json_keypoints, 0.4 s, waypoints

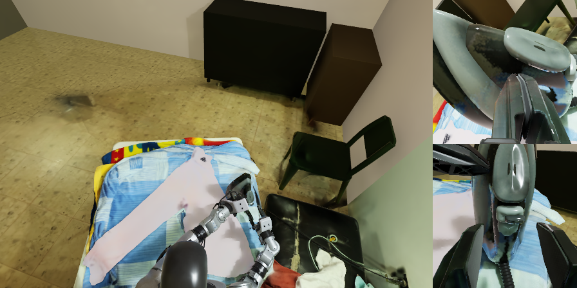R 344 -259 131, 95 32 1, 32 -95 1, 43. L 398 -206 171, 65 -69 -33, -70 -37 -61, 0. Camera -48 -45 1107, 63 -4 -78, -3 -100 3
{"right": {"points": [230.7, -296.9, 129.7, 334.4, -228.6, 130.5, 354.6, -288.7, 131.0]}, "left": {"points": [320.2, -123.7, 210.4, 390.8, -210.1, 165.1, 404.9, -202.7, 177.3]}}

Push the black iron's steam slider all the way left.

{"right": {"points": [228.3, -298.2, 126.2, 331.8, -229.6, 125.5, 352.2, -289.9, 124.6]}, "left": {"points": [320.3, -123.7, 210.4, 390.9, -210.0, 165.0, 404.9, -202.6, 177.2]}}
